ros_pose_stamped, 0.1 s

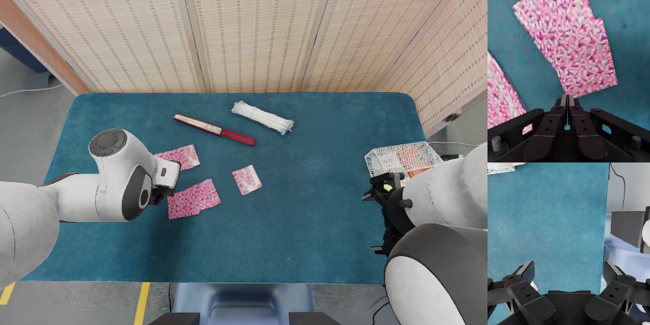R 331 -253 317, 1 2 -100, -100 2 -1, 85. L 473 246 60, 0 0 -100, -99 13 0, 2. Camera 268 -13 763, 39 1 -92, -1 -100 -1
right_pose: {position: {x: 0.3314, y: -0.2526, z: 0.3169}, orientation: {x: -0.700, y: 0.714, z: 0.001, w: 0.011}}
right_gripper: {position: 0.0849}
left_pose: {position: {x: 0.4731, y: 0.2455, z: 0.0601}, orientation: {x: 0.658, y: -0.753, z: -0.001, w: 0.001}}
left_gripper: {position: 0.0015}

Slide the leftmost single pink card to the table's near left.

left_pose: {position: {x: 0.4781, y: 0.2453, z: 0.0459}, orientation: {x: 0.653, y: -0.757, z: 0.001, w: 0.001}}
left_gripper: {position: 0.0001}
